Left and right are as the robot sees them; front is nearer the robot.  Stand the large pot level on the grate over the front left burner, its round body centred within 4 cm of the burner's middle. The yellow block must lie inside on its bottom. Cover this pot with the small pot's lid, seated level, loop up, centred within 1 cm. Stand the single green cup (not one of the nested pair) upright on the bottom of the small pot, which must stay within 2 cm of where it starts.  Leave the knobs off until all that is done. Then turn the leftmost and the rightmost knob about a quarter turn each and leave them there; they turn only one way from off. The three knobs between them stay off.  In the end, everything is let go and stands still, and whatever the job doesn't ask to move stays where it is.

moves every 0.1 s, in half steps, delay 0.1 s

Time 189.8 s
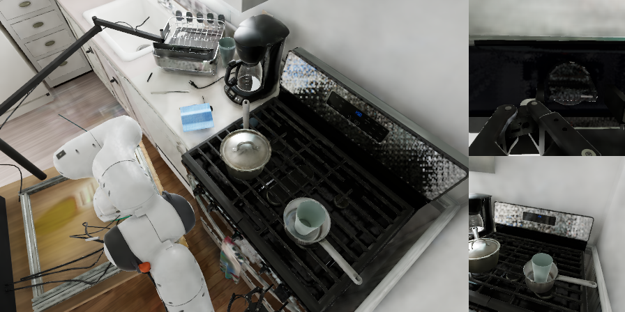C557 R544759280577508563437501577066e453662303

R500504500
R500504500
R500504500
R500504500
R500504500
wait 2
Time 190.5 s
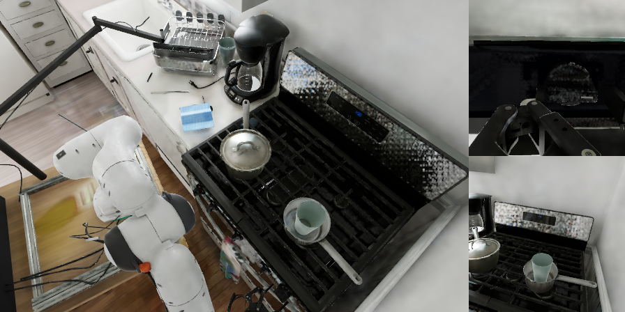C557 R544759280577508563436501577066e453662303

hold
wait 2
R480498483
R461496467
R433490473499498508494
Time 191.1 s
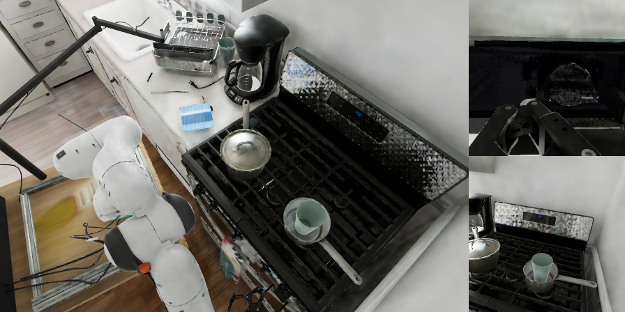C557 R544759280577508563436501577066e453663303

R412484485496496518494
R418478500497496522500
R428464533494494529494
R435454560493494538494
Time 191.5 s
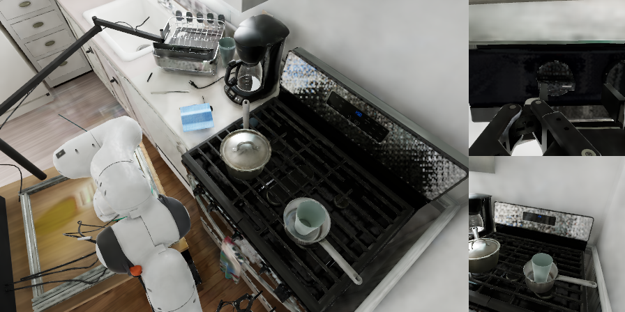C557 R534760275575512565435499576060e450661301

R445454570491494539495
R446454579489496543493
R442456583489498545493
R440460577489500543493
